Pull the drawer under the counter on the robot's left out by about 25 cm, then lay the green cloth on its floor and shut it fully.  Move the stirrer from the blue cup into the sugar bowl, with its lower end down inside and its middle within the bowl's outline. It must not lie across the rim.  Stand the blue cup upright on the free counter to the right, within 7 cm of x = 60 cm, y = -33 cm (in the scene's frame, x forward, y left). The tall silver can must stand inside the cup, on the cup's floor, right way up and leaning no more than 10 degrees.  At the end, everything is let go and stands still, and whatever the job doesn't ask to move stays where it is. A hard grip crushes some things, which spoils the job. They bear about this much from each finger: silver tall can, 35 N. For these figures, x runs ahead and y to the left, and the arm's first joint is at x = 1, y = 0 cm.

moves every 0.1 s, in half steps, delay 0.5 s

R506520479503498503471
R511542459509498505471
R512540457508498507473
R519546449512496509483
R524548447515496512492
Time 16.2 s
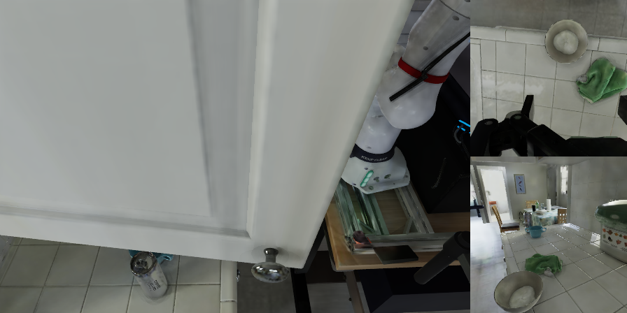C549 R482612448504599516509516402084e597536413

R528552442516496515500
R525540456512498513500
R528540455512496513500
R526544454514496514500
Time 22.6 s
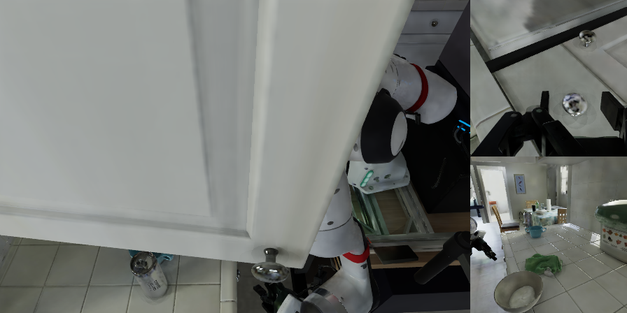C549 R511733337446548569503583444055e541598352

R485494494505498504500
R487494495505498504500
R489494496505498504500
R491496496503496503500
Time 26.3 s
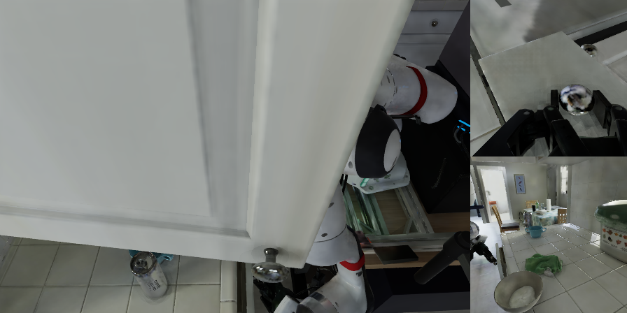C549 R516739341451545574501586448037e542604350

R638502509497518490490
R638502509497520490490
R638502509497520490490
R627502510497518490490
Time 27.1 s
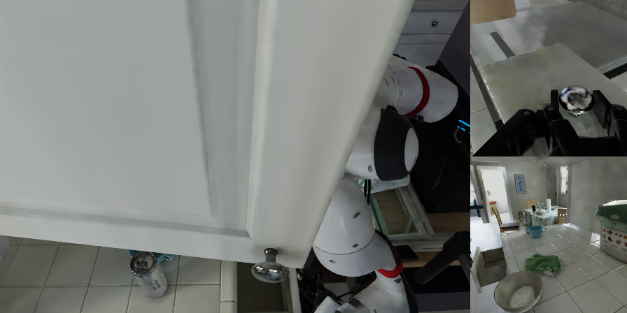C549 R545739342462549579502585448037e546604346

R548502508497510497490
R544502508497510497490
R544502508498510499490
R544502508498510499490
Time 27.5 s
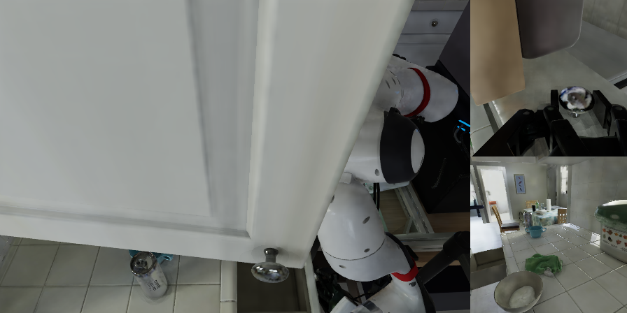C549 R557739342467550580502585448037e548605345

R527492491496510499518
R511484476494510498518
R512454451486512497518
R514424430479512494511
R518390436466514489500
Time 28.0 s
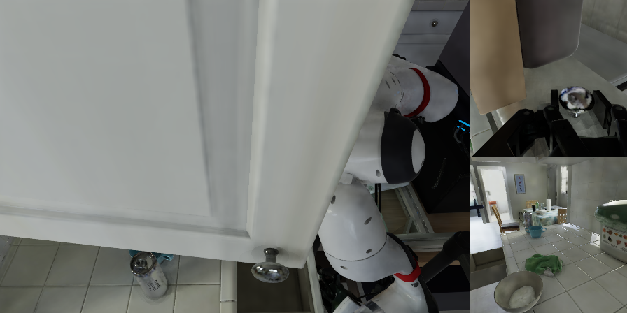C549 R558739342468550580502585448037e548605345

R520368454456514487500
R518354481450514485500
R513348505450514485500
R489354528451516488530
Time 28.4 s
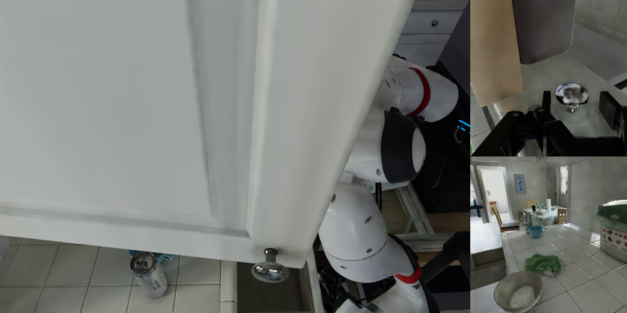C549 R558738338470552580502584445053e548603346

R467362541454516491530
R443390555465514497527
R429414563476512502518
R425436563484512503510
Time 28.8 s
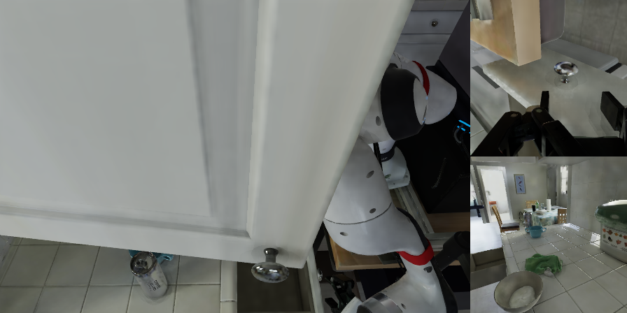C549 R561721325481573566503567426055e545584357

R449454549489508502500
R451460544489508502500
R450460541489508502500
R438458545489510502500
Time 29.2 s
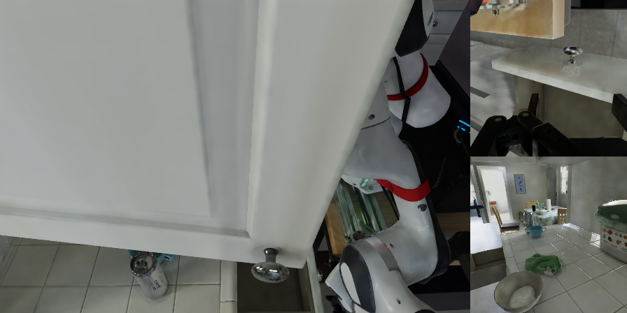C549 R554706327489585551500551414079e545564374

R448462540490508503500
R447460544490508503500
R449460549490508503500
R443458553489510502500
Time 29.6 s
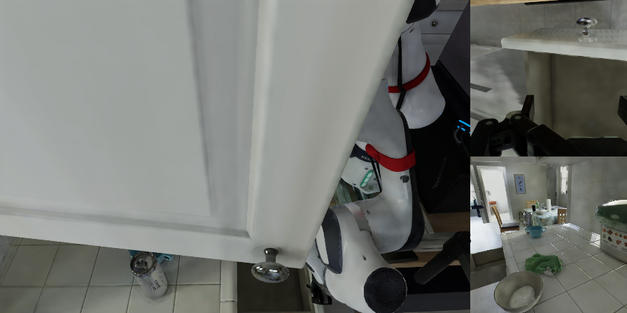C549 R542700333491589545496545411084e550554386

R454462549490508503500
R454462553490508503500
R455460558490510505500
R450458564488512504500
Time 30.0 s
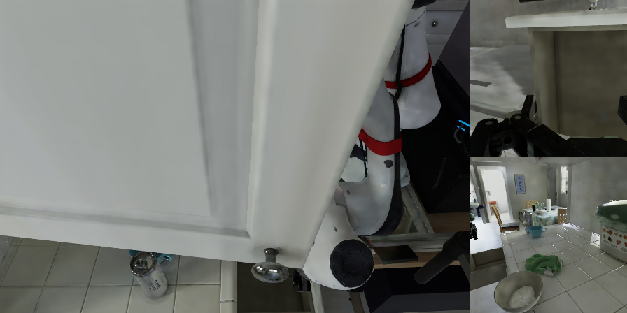C549 R531696338493591541493541409084e554550392

R459464557490510505500
R458464561492508505500
R459464564492508505500
R454462570490510505500
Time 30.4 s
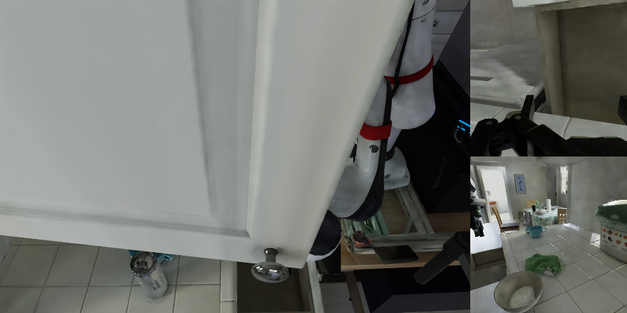C549 R522692344495593536489535407084e560545396

R462466561492510505500
R458466565491510507500
R457466567491510507500
R453464574489510507500
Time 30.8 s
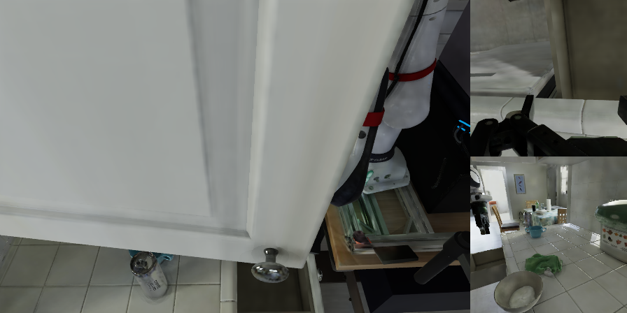C549 R513688352497595531486530406084e566542399

R463468565492508505500
R462470567492510505500
R461472569490510505500
R457472574488512504500
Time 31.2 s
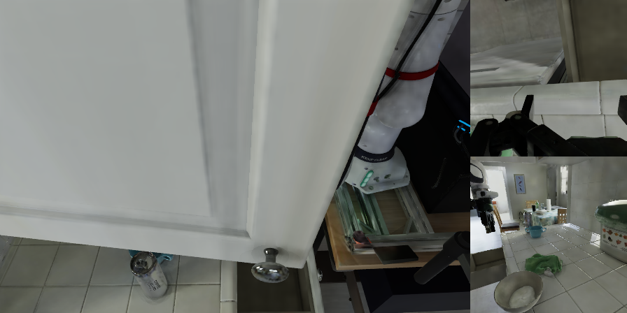C549 R506684360498597526482525405084e573540400

R465476564490510505500
R466478566490510505500
R468478567490512505500
R463476576488512504500
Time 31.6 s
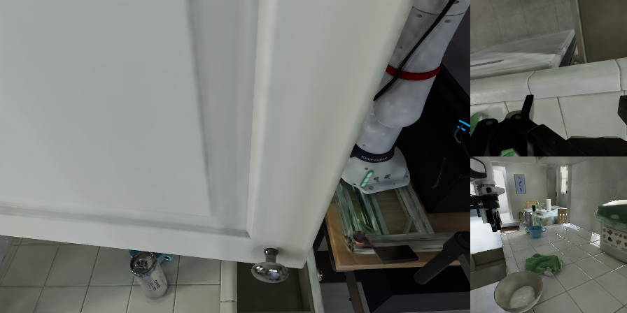C549 R499681368498598522478521405084e577539400

R470480563490510503500
R469480565490510503500
R466482566490510505500
R462482573488512504500
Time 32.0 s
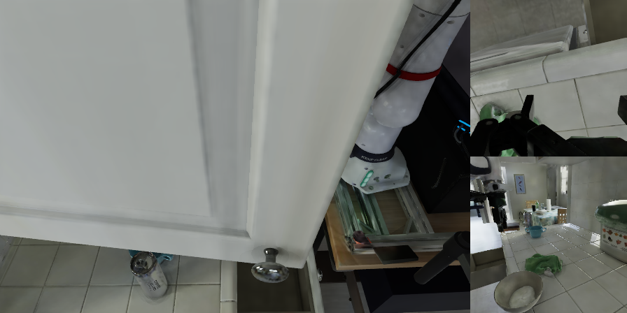C549 R492678378499599516474515405084e578538401

R468484561490510503500
R468486563489510502500
R468490563487510501500
R465494570485512501500
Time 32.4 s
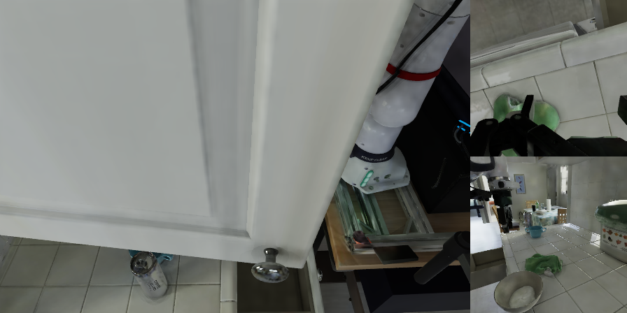C549 R487676389499599512470511405084e578538403

R470498557487510501500
R470502557487510501500
R471502549487510501500
R472502547487508501500
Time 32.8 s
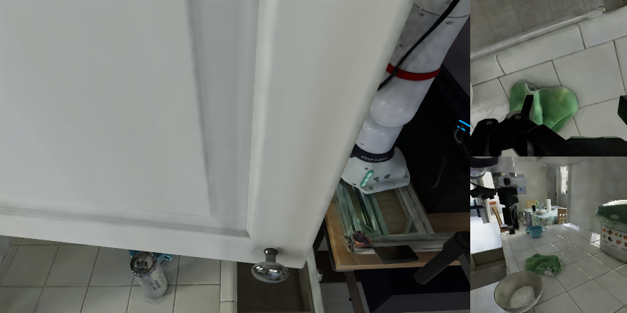C549 R482674401498600508467507406084e577538406

R474502541487508499500
R476502534489508500500
R482502519491506501500
R486500514492506499500
